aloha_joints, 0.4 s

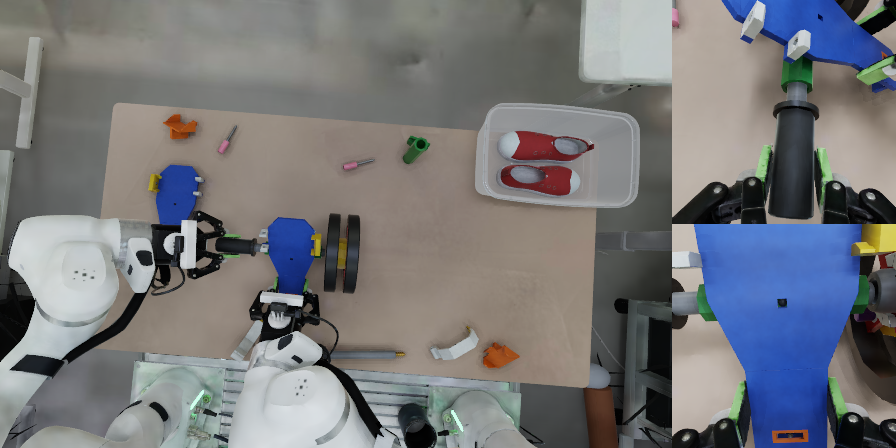R joints 12 18 57 -123 -71 124 116, 347 100 71, 64 -1 -77, 0 -100 1, 59. L joints -14 -13 10 -148 -59 125 127, 420 231 87, 0 -73 -68, -100 -2 1, 33. Camera 448 11 819, 5 0 -100, 8 -100 0
[-0.241, -0.227, 0.181, -2.588, -1.034, 2.175, 2.220, 0.39, 0.203, 0.315, 0.998, -2.142, -1.245, 2.170, 2.022, 0.70]

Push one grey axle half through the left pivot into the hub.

[-0.263, -0.218, 0.160, -2.585, -1.063, 2.197, 2.210, 0.00, 0.242, 0.321, 0.973, -2.169, -1.350, 2.137, 2.118, 0.22]
